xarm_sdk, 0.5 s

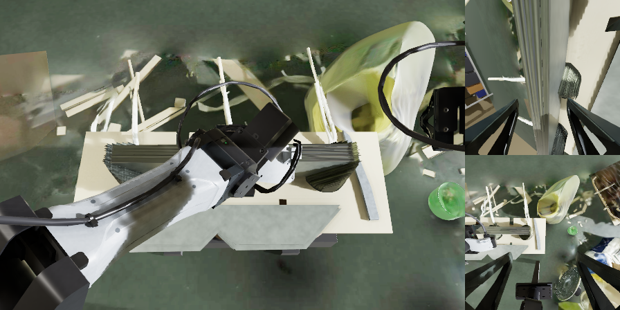R 282 -293 310, 48 -1 -88, 2 -100 2, 98. L 333 -9 83, 50 0 -86, -86 2 -50, 74. Camera 53 2 712, 41 -1 -91, -1 -100 1
right.set_servo_cartesian([281.7, -292.7, 309.9, 178.6, -28.8, 1.7])
right.set_gripper_position(850)
left.set_servo_cartesian([332.9, -8.9, 83.0, -149.8, 0.7, -91.2])
left.set_gripper_position(637)

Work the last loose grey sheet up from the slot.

right.set_servo_cartesian([281.9, -292.7, 310.1, 178.6, -28.8, 1.8])
left.set_servo_cartesian([342.5, -7.8, 71.8, -147.9, 1.0, -90.3])
left.set_gripper_position(538)
